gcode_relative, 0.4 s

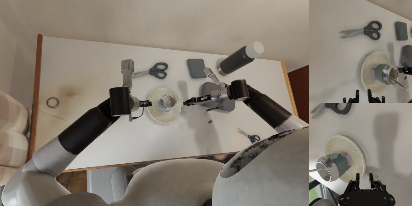R 335 -255 65, 0 50 -87, 0 -87 -50, 25. L 319 -3 112, 18 -50 -85, 0 -86 50, 22. Camera 148 198 850, 22 -32 -92, -8 -95 31

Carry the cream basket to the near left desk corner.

T1 G91 G1 X-0.8 Y9.3 Z-14.3 A0.0 B0.0 C0.2 S24.9
T2 G91 G1 X7.0 Y-22.5 Z-40.0 A-0.1 B0.1 C0.0 S20.8
